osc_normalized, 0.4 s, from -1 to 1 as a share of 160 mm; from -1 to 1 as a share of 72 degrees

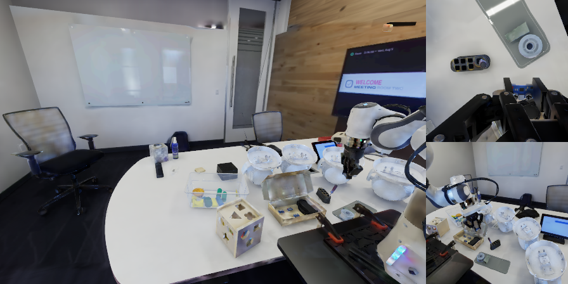R 345 -209 241, 7 -21 -97, -89 43 -16, 29. Camera -150 634 655, 89 -29 -35, -29 -96 3

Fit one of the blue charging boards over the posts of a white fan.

[-0.036, -0.286, 0.001, -0.026, 0.015, 0.090, 1.00]
